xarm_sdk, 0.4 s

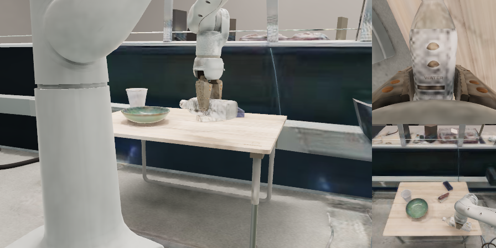R 402 -204 110, 0 0 -100, 93 -36 0, 64. Camera -550 -470 268, 92 34 -21, 34 -94 0
arm.set_servo_cartesian([401.6, -203.9, 110.4, 179.8, -0.1, 68.7])
arm.set_gripper_position(346)

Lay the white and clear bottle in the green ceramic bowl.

arm.set_servo_cartesian([433.5, -144.8, 126.6, 180.1, -1.8, 73.5])
arm.set_gripper_position(126)
